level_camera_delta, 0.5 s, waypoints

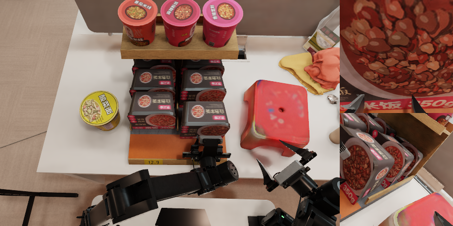R 308 660 149, -56 14 81, 67 -49 55, 87. L 128 802 233, -1 38 93, 100 6 -1, 43. Camera 873, 0 92 39, 100 0 0

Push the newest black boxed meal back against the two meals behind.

R500500500500500500499 L499497529502499502501
